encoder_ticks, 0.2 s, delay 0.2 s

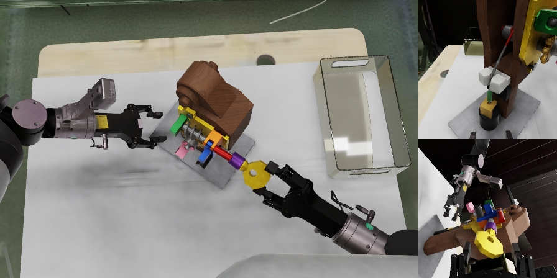R joints 12 62 -78 -109 -38 -3 -39, 284 -40 232, 58 82 0, 28 -20 94, 63. L joints -51 36 99 -39 -61 -32 -57, 443 164 76, 12 -87 -48, -99 -15 2, 48. Camera 112 64 964, 32 -1 -95, -3 -100 0
2179,2751,1163,806,1611,2015,1601,63,1468,2459,3174,1603,1354,1682,1401,48

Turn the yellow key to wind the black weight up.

2195,2754,1138,799,1265,2293,1658,64,1468,2459,3174,1603,1354,1682,1401,47
